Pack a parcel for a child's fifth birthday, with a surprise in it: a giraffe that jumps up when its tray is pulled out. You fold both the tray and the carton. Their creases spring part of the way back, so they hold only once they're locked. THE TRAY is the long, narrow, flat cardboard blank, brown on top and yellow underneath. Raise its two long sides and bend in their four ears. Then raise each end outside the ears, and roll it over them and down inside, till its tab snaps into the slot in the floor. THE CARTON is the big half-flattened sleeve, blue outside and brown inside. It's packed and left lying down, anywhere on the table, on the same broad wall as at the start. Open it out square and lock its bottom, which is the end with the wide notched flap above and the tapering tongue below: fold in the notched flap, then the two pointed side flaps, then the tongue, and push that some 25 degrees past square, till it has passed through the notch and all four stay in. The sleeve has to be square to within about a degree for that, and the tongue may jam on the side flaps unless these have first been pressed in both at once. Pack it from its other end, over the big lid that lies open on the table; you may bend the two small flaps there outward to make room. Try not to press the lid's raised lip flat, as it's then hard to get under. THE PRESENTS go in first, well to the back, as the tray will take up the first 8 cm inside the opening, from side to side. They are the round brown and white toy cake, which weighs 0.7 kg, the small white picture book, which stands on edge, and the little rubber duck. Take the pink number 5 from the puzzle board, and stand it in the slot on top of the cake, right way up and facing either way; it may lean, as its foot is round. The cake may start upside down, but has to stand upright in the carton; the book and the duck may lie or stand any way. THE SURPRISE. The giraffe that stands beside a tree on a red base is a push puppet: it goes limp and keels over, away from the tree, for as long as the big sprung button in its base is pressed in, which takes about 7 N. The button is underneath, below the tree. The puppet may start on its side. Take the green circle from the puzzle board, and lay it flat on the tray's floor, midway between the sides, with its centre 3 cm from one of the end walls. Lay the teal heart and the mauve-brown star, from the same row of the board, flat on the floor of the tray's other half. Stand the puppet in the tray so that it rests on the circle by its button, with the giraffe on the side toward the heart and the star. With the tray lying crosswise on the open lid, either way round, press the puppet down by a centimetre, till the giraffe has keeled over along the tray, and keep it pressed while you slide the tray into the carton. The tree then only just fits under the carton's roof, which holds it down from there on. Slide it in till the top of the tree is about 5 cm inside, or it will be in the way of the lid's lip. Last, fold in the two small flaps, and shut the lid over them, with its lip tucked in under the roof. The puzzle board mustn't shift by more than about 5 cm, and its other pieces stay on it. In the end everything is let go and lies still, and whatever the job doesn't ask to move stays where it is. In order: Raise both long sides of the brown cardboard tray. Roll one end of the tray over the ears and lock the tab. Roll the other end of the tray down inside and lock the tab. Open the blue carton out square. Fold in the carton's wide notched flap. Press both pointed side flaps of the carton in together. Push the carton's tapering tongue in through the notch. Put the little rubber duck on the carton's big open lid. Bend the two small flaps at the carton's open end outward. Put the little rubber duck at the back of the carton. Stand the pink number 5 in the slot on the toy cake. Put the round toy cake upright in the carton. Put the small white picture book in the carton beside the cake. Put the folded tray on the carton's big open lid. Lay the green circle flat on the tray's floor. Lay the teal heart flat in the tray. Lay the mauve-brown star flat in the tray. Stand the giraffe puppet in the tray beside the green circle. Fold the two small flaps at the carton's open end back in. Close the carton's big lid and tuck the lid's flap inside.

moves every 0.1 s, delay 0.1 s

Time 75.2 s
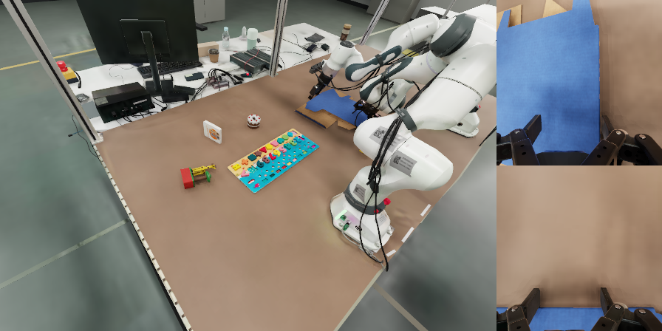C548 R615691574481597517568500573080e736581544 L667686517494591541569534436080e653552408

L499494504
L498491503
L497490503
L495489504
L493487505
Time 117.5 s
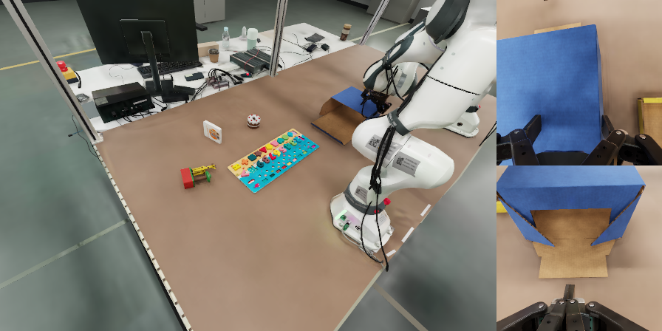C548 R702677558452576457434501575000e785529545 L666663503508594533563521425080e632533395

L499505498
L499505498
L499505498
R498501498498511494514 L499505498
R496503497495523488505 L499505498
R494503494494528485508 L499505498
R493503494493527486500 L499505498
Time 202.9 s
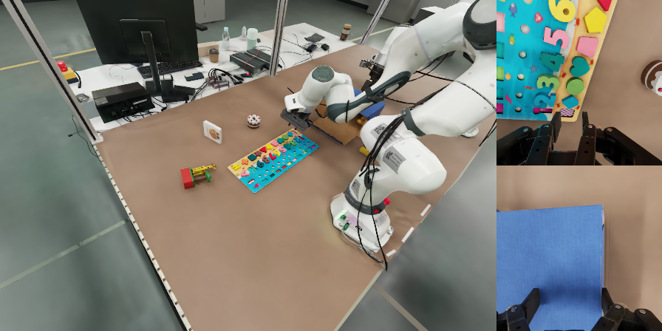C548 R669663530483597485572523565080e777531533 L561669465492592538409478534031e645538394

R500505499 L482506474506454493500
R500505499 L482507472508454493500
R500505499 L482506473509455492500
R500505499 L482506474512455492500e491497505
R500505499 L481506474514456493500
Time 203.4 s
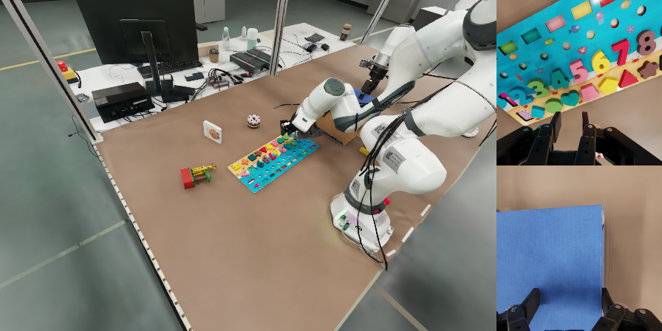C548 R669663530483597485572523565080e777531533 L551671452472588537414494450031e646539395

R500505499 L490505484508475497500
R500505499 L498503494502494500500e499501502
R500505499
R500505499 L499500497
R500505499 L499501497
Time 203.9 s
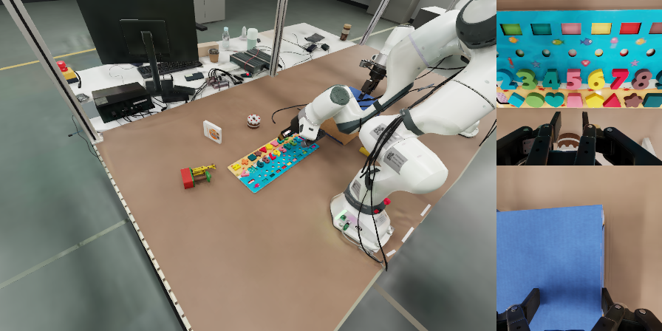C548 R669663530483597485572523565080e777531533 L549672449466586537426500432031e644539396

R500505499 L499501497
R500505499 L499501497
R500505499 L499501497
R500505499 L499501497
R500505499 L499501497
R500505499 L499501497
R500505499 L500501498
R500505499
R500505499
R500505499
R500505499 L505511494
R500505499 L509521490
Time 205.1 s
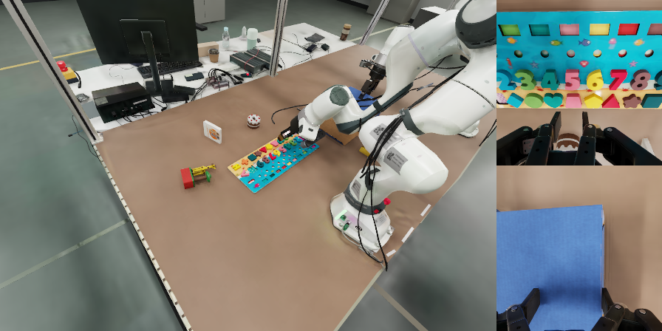C548 R669663530483597485572523565080e777531533 L549673448466586537427500432031e645539397

R500505499 L507519491
R500505499 L504515495e509512512
R500505499 L503514497e502508510
R500505499 L502515496
R500505499 L500513499
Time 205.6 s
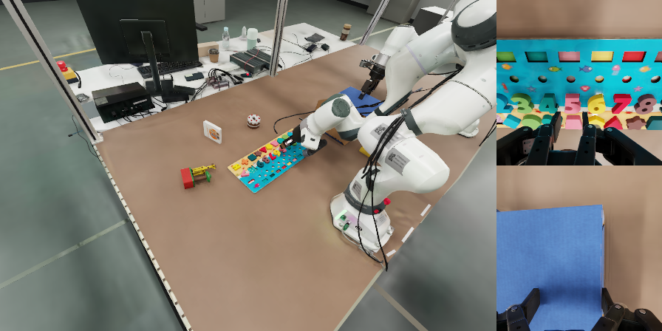C548 R669663530483597485572523565080e777531533 L552682444466587537426500432031e649545402

R500505499 L501511500
R500505499 L500510500
R500505499 L499508500
R500505499 L499507500e497503507
R500505499 L499506500e497503507
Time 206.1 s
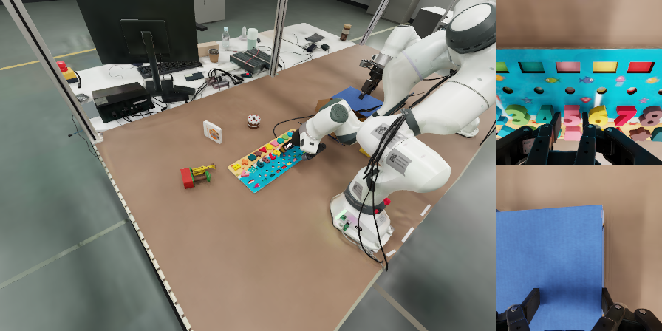C548 R669663530483597485572523565080e777531533 L553686444466586537426500432031e651549406

R500505499 L498506500
R500505499 L499506500
R500505499 L500505499
R500505499 L501505499
R500505499 L501505498
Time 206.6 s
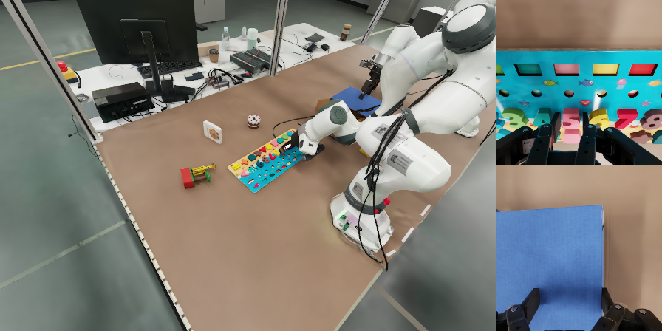C548 R669663530483597485572523565080e777531533 L552687444465586537427500432031e651550408

R500505499 L502505498
R500505499 L502505498
R500505499 L502505498
R500505499 L502505498
R500505499 L502505498
R500505499 L502505498
R500505499 L502505498
R500505499 L502505498
R500505499 L502505498
R500505499 L502505498
R500505499 L502503498
R500505499 L502500498
R500505499 L502500498499500499469
R500505499 L502500498499500499469
R500505499 L500501498499500499472
R500505499 L500501498499500500479
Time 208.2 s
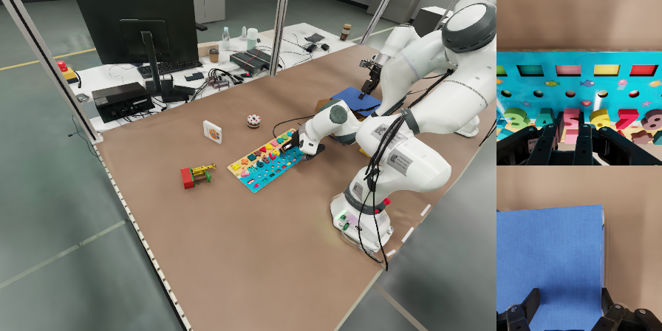C548 R669663530483597485572523565080e777531533 L553687444466587537426500432022e650550408

R500505499 L500501499500499500479
R500505499 L500501499500499500479
R500505499
R500505499
R500505499
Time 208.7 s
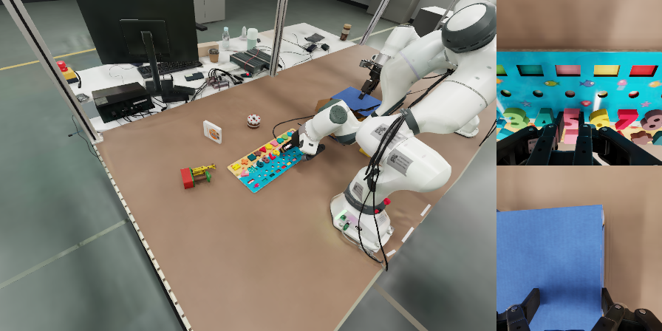C548 R669663530483597485572523565080e777531533 L553687444466586537427500432022e649548406

R500505499
R500505499
R500505499
R500505499
R500505499
R500505499
R500505499
R500505499
R500505499
R500505499
R500505499
R500505499
R500505499
R500505499
R500505499 L500491499
R500505499 L500482499
R500505499 L498473501497505500490
R500505499 L495473502494510500490
R500505499 L486479504488523502490
R500505499 L483485506482534503490
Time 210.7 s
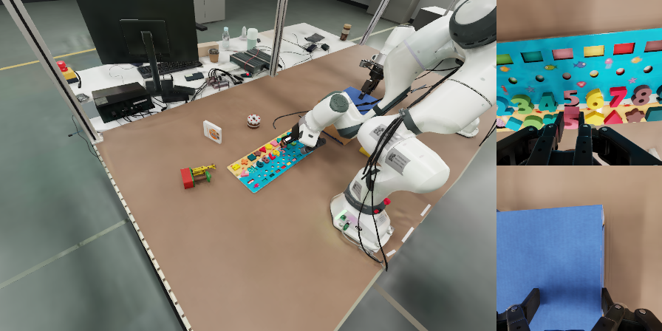C548 R669663530483597485572523565080e777531533 L551678445469589534419493442022e643540400

R500505499 L479489507481538502490e451477490
R500505499 L479490508482540501490e461484494
R500505499 L477490508484544499490e472492500
R500505499 L476490506485544498490
R500505499 L477490506488541497490
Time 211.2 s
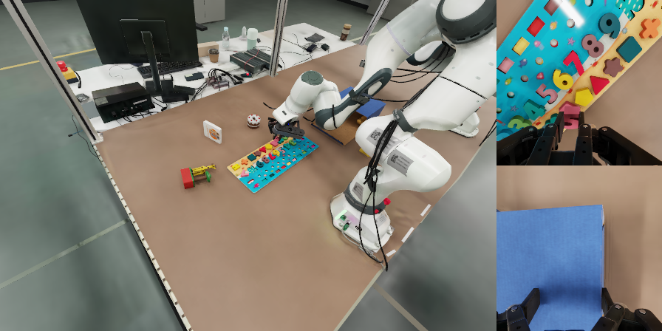C548 R669663530483597485572523565080e777531533 L540673448488597520404484522022e625533398

R500505499 L479491508491541497490
R500505499 L480492508494542496490
R500505499 L479492509496542495490
R500505499 L480493509498541494490
R500505499 L481494510500541493490
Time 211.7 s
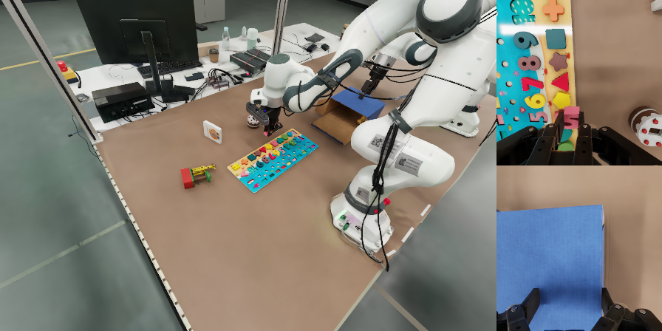C548 R669663530483597485572523565080e777531533 L531669452506599510447495585022e612534403

R500505499 L481494511503541493490
R500505499 L480495510505541493490
R500505499 L482496511508541493490
R500505499 L483496513510540492490
R500505499 L483496513513539492490
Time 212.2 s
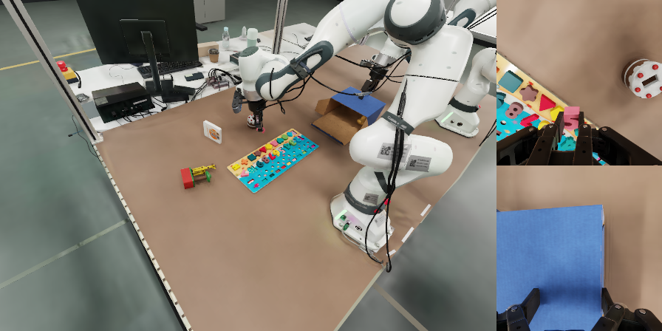C548 R669663530483597485572523565080e777531533 L523667457526596508520487597022e597539409

R500505499 L483497513515538492490
R500505499 L484498514518537493490e466515505
R500505499 L484498515519536494490e465516503
R500505499 L484498515522535494490
R500505499 L485499515523535494490
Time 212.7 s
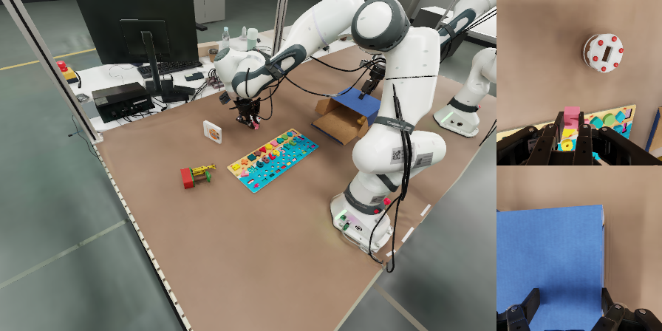C548 R669663530483597485572523565080e777531533 L516667464544589513572456554022e581548412

R500505499 L485500516526533495490
R500505499 L485499516528532496490
R500505499 L486499515530531497490
R500505499 L486501515531530497490
R500505499 L486501517533528499490
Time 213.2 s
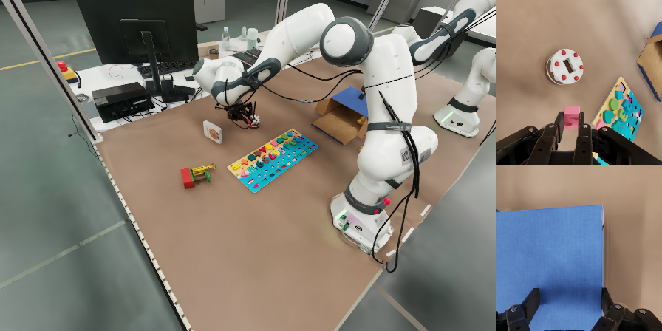C548 R669663530483597485572523565080e777531533 L511668470560577523580442486022e567558412

R500505499 L486500516535527499490
R500505499 L486499515536525501490
R500505499 L486500515537524501490
R500505499 L486500516538522503490
R500505499 L486500516539521503490
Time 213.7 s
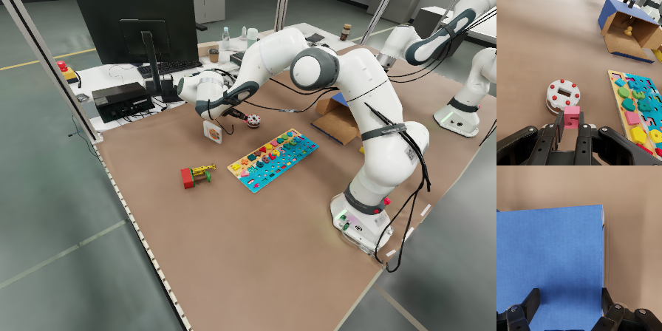C548 R669663530483597485572523565080e777531533 L506670479573558536558476422022e551573409

R500505499 L490499509523511502490
R500505499 L494498502506503501490
R500505499 L499494501
R500505499 L499494501
R500505499 L498500498
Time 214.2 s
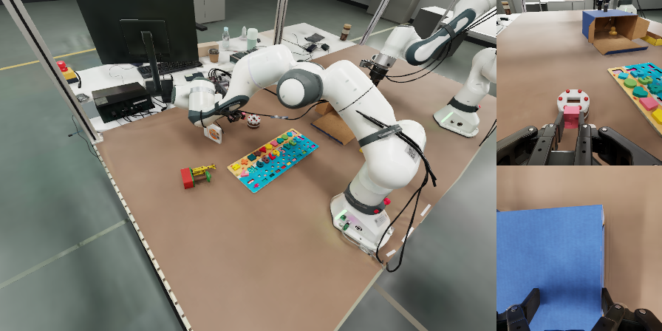C548 R669663530483597485572523565080e777531533 L503670482577550540546499411022e545583406

R500505499 L497500498
R500505499 L497498500
R500505499 L497497500
R500505499 L497497500
R500505499 L497498500
R500505499 L497498500
R500505499 L498498499
R500505499 L499499499
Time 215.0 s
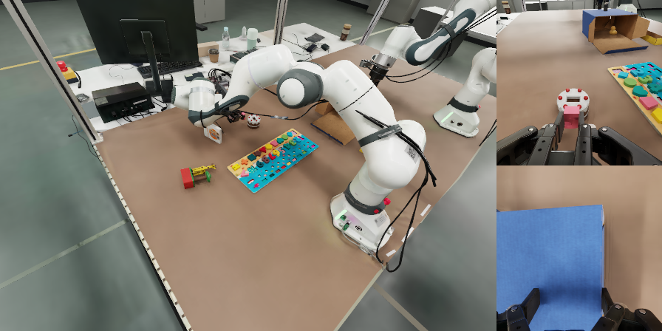C548 R669663530483597485572523565080e777531533 L503670482577550540546499411022e546582406

R500505499 L499499499
R500505499 L509499505
R500505499 L519499511
R500505499 L524500515
R500505499 L520500512
R500505499 L513499506
R500505499 L510500504
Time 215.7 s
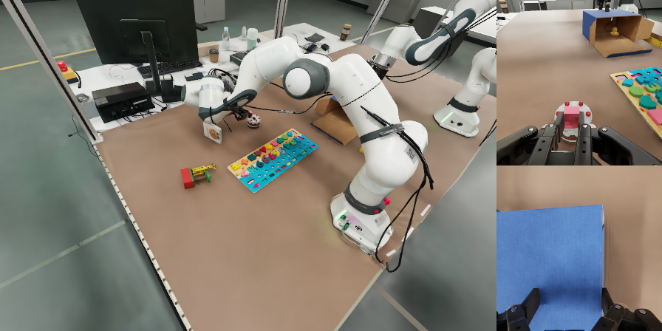C548 R669663530483597485572523565080e777531533 L513670487577550539546499411022e550577409

R500505499 L509500505
R500505499 L508500505
R500505499 L505500504
R500505499 L504499503
R500505499 L503502502
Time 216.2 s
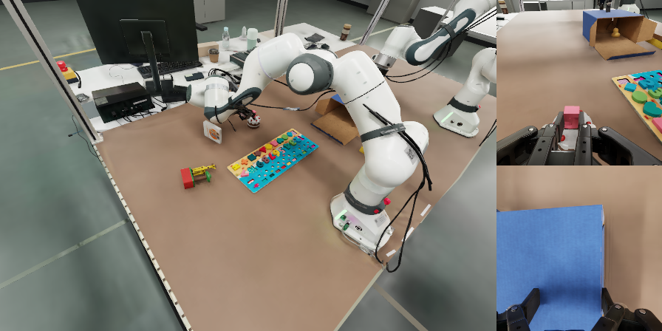C548 R669663530483597485572523565080e777531533 L517671490577550540546499411022e552575410

R500505499 L503504502
R500505499 L502504501
R500505499
R500505499
R500505499 L498499500
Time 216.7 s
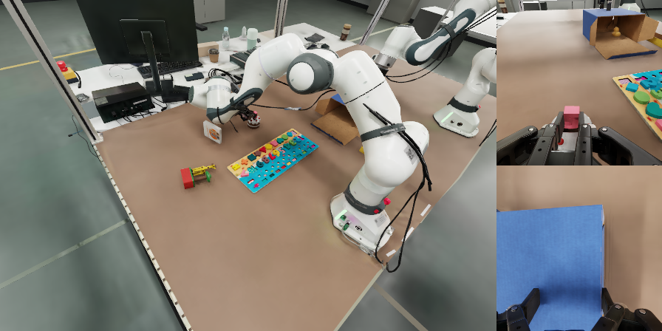C548 R669663530483597485572523565080e777531533 L518672491577550540546500411022e552575411

R500505499 L498499500
R500505499 L499498500
R500505499 L499498500
R500505499 L499498500
R500505499
R500505499
R500505499
R500505499
R500505499
R500505499
R500505499 L500502500
R500505499 L501504500
R500505499 L501506500
R500505499 L500507500
R500505499 L499507501
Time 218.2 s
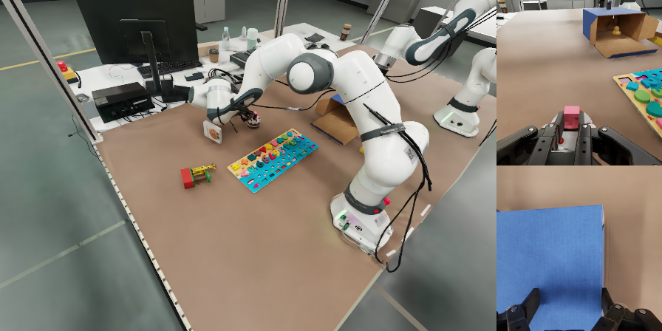C548 R669663530483597485572523565080e777531533 L518673490577550540546500411022e552575411

R500505499 L500508501
R500505499 L500508501
R500505499 L500504501
R500505499
R500505499
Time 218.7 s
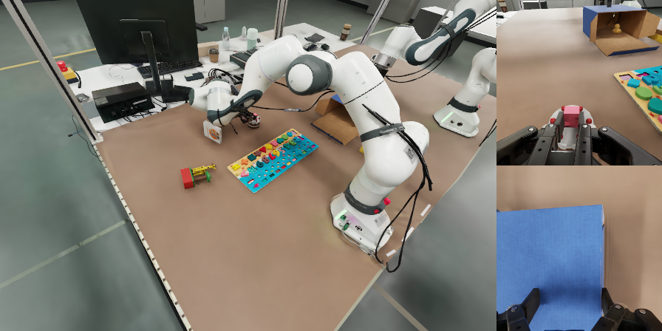C548 R669663530483597485572523565080e777531533 L518676490577550540546500411022e552576411

R500505499
R500505499
R500505499
R500505499
R500505499
R500505499
R500505499
R500505499
R500505499
R500505499
R500505499
R500505499
R500505499
R500505499
R500505499
R500505499
R500505499
R500505499
R500505499 L500500500500501500517
R500505499 L500500500500501500517
R500505499 L500500500500500500517
R500505499 L499500500500499500510
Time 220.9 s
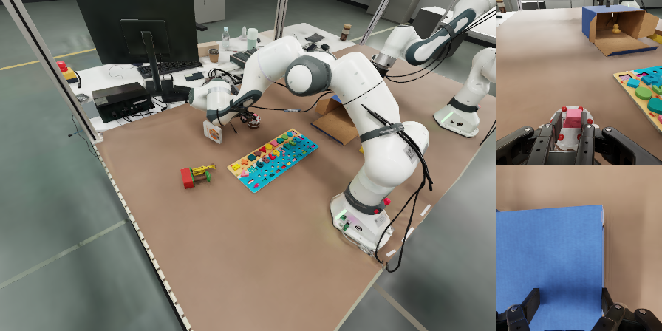C548 R669663530483597485572523565080e777531533 L518676490577550539545500411037e552577411

R500505499
R500505499
R500505499
R500505499
R500505499
R500505499
R500505499
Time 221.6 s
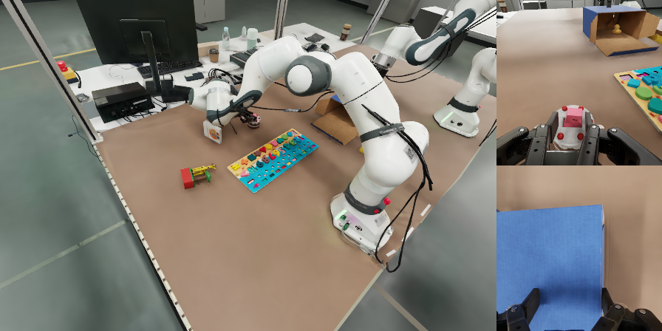C548 R669663530483597485572523565080e777531533 L518675490577550540546500411038e552577411

R500505499 L499500500500500500512
R500505499 L498498499500500500512
R500505499 L497497498500500500521
R500505499 L497496498500500500512
R500505499 L498496498500492499519
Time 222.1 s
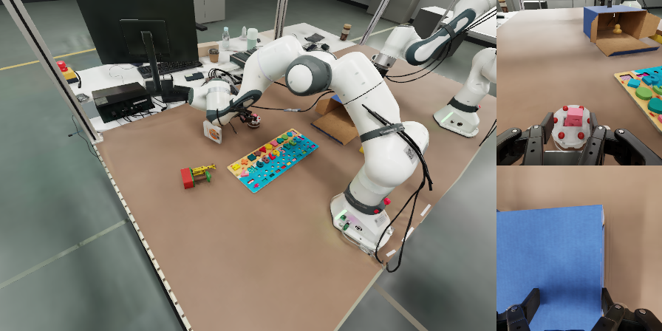C548 R669663530483597485572523565080e777531533 L517675490577550540546500411055e552575411

R500505499 L499495499500484499510
R500505499 L502494498501475500514
R500505499 L505492499501472500507
R500505499 L506494500501471500512
R500505499 L505494500502472500506
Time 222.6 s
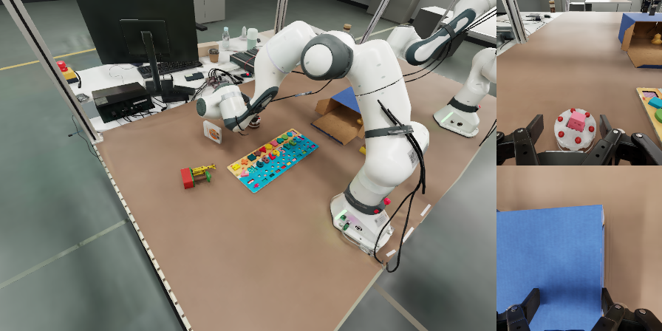C548 R669663530483597485572523565080e777531533 L517671490554548569579499438077e560558406

R500505499 L503494500502471500511
R500505499 L504493500501471500506
R500505499 L503496500500484501505
R500505499 L502498501500496501500
R500505499 L495500501
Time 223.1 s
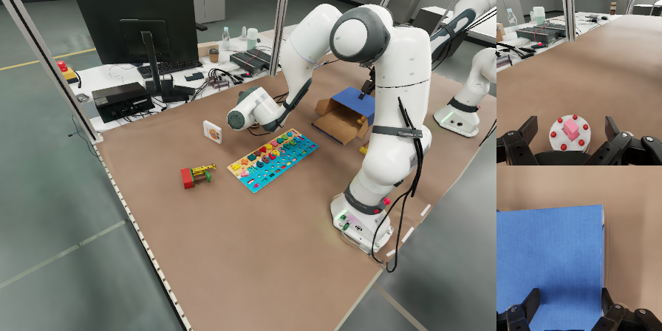C548 R669663530483597485572523565080e777531533 L519669490527548584595500470088e570545401

R500505499 L496501500
R500505499
R500505499
R500505499
R500505499
R500505499
R500505499
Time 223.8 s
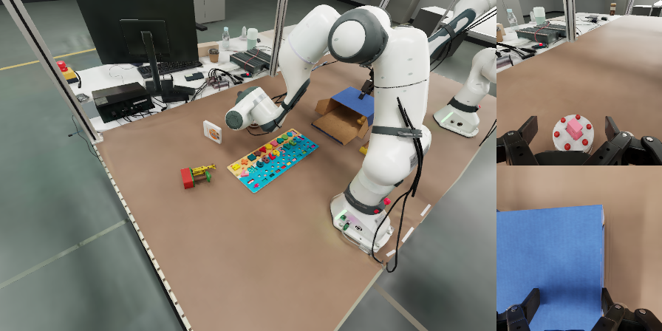C548 R669663530483597485572523565080e777531533 L518669490527547584595500469088e569546401

R500505499
R500505499
R500505499
R500505499 L501508501502500499500
R500505499 L501516503503500499500
R500505499 L500522504504500499500
R500505499 L500520505504499499500
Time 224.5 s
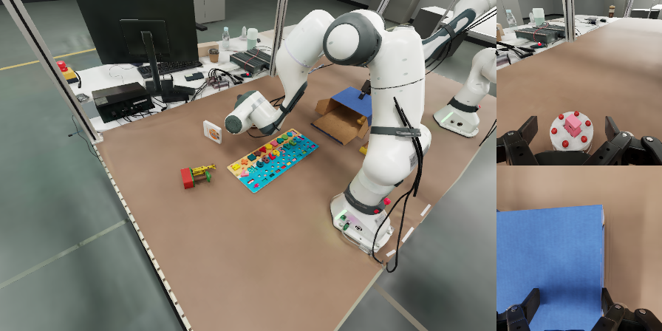C548 R669663530483597485572523565080e777531533 L518673491528545585595499469088e567549403

R500505499 L500515505504499499500
R500505499 L500514504503500500500
R500505499 L499511504503500500500
R500505499 L499505503
R500505499 L500504501
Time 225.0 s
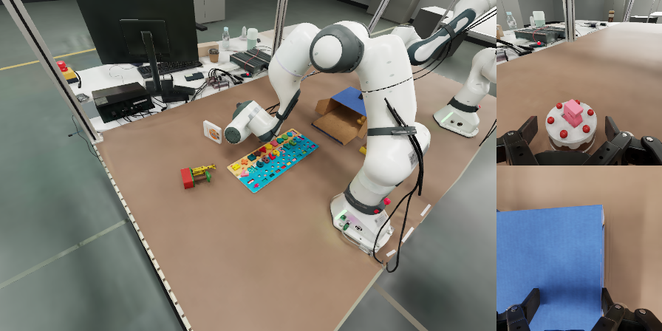C548 R669663530483597485572523565080e777531533 L519681492529540587595499469088e562556406

R500505499 L500504502
R500505499 L500507502502500500500
R500505499 L500508503
R500505499 L499508502502499500500
R500505499 L499504502
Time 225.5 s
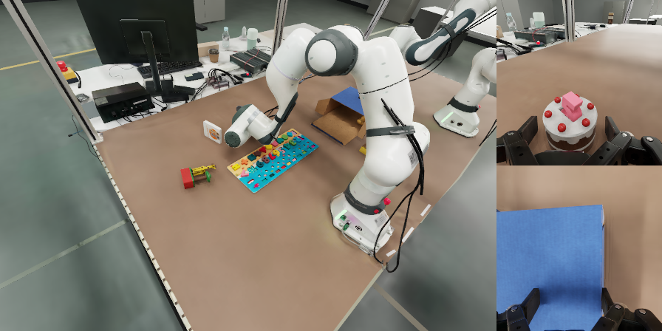C548 R669663530483597485572523565080e777531533 L519685493529539588595499469088e561558407

R500505499 L500502502501499500460
R500505499 L500500501501500500460
R500505499 L499500501501500500460
R500505499 L499500500501500500460
R500505499 L500500500500500500460
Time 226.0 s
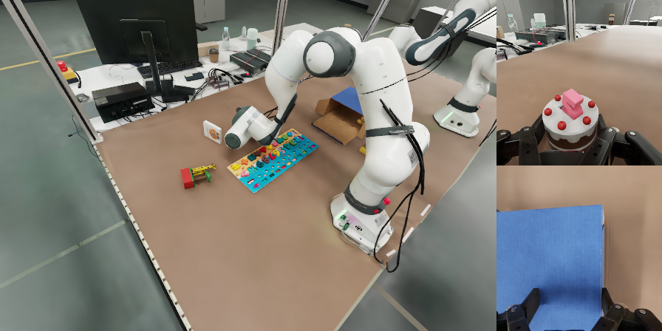C548 R669663530483597485572523565080e777531533 L519685493529537588595499469066e560559408

R500505499 L500500500500500501460
R500505499 L500500500500500501460
R500505499
R500505499
R500505499
R500505499
R500505499
R500505499
R500505499
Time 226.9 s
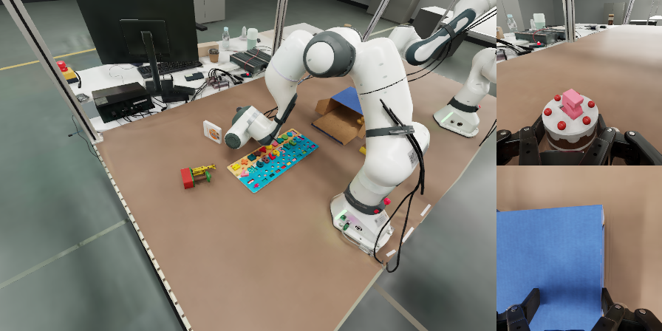C548 R669663530483597485572523565080e777531533 L519685493529538588595500469066e561558407

R500505499
R500505499
R500505499
R500505499
R500505499
R500505499
R500505499
R500505499
R500505499
R500505499
R500505499 L498489495
R500505499 L497479490
R500505499 L507464490500501499490
R500505499 L518455495500503498490
R500505499 L530464500499505499490
R500505499 L533475501499505500490
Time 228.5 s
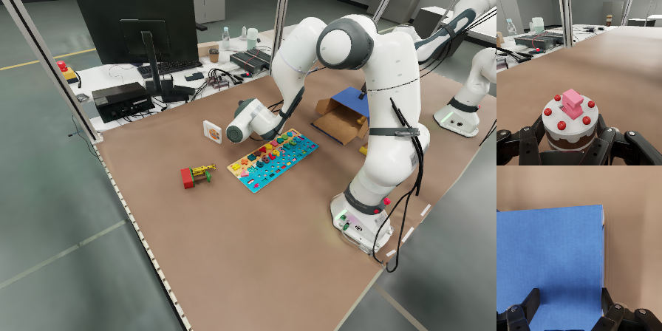C548 R669663530483597485572523565080e777531533 L524672490530540586594501467066e566549402

R500505499 L528485501500503499490
R500505499 L529489501500503499490
R500505499 L532490502500503499490
R500505499 L535492502500504499490
R500505499 L534492502500503500490
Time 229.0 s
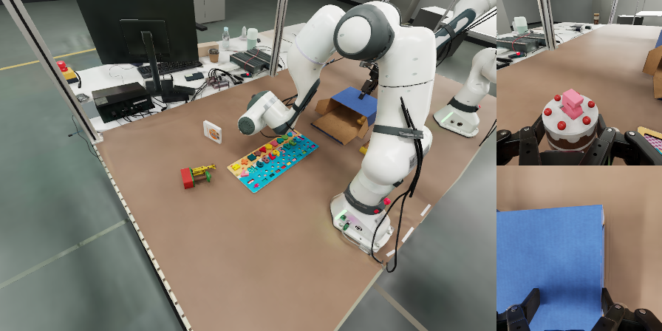C548 R669663530483597485572523565080e777531533 L540669491536542583592500461066e575542400

R500505499 L533492502500503500490
R500505499 L535494502
R500505499 L536494503500503499490
R500505499 L535494503500503500490
R500505499 L534493503500503500490
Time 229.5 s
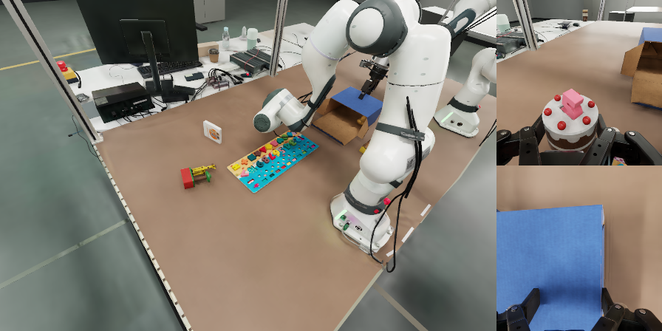C548 R669663530483597485572523565080e777531533 L557670491540545580590500456066e581538399

R500505499 L535492503500503499490
R500505499 L536493503500503499490
R500505499 L533493503501503499490
R500505499 L534493503501503500490
R500505499 L536493503500503500490
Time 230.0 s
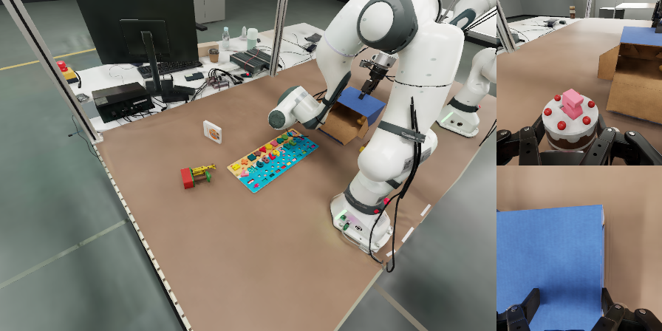C548 R669663530483597485572523565080e777531533 L575669492544546577587500451066e588535398

R500505499 L534494503500503500490
R500505499 L536493504500503499490
R500505499 L534494503500503499490
R500505499 L534494503
R500505499 L536494503500503500490
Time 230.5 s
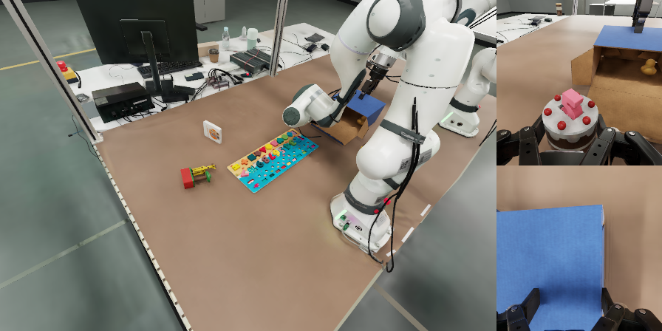C548 R669663530483597485572523565080e777531533 L593669492547549573584500446066e594533397

R500505499 L535495503500503500490
R500505499 L531495504500503499490
R500505499 L519494504
R500505499 L514497503
R500505499 L513499503501501499490
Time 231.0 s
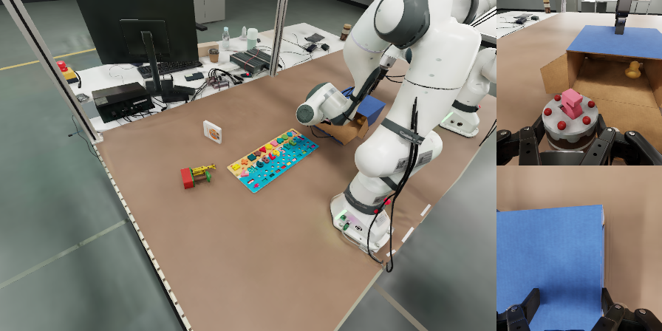C548 R669663530483597485572523565080e777531533 L605670493550550571582500443066e598532397

R500505499 L517500503
R500505499 L514500504501501499490
R500505499 L509498505
R500505499 L509498504501501499490
R500505499 L509497504
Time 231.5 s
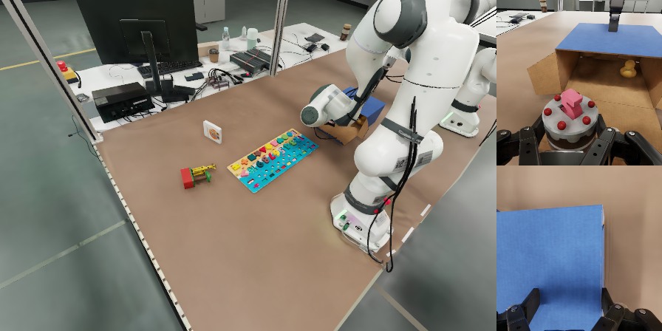C548 R669663530483597485572523565080e777531533 L611672492551551570581500441066e600533399

R500505499 L508497504
R500505499 L508497505501501499490e508500503
R500505499 L507498504e508500503
R500505499 L505496505
R500505499 L501494504
